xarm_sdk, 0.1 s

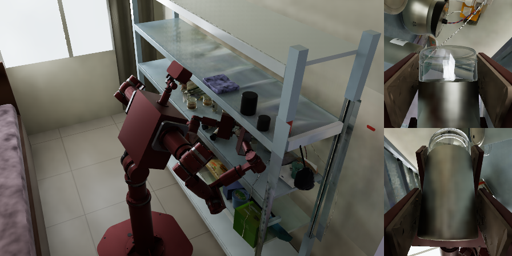R 590 -139 143, 43 88 -18, -28 -6 -96, 39. L 630 -116 129, 72 -68 -16, 28 8 96, 40. Base. Camera -419 -1361 1245, 41 72 -56, 87 -49 0
right.set_servo_cartesian([590.3, -138.6, 142.6, -100.9, 12.7, -28.3])
right.set_gripper_position(454)
left.set_servo_cartesian([630.2, -116.0, 128.9, 99.2, 13.9, 49.1])
left.set_gripper_position(454)
base.move(0.0, 0.0, 0.0)

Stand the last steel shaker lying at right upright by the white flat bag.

right.set_servo_cartesian([590.3, -138.4, 143.5, -103.2, 18.4, -30.3])
right.set_gripper_position(309)
left.set_servo_cartesian([629.4, -116.7, 126.7, 104.5, 17.1, 49.1])
left.set_gripper_position(310)
